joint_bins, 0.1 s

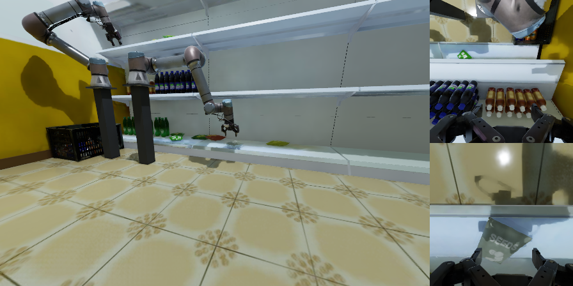R joints 6 -4 72 -162 -66 -81, 317 -860 -860, 41 -1 -91, 1 100 0, 87. L joints 50 -146 113 -78 -72 -36, 262 271 -36, 47 1 -88, 0 100 1, 87. Camera -991 -1208 -608, 91 35 -23, 36 -93 0

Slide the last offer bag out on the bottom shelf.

130 129 125 129 128 130 254 128 128 128 128 128 128 255
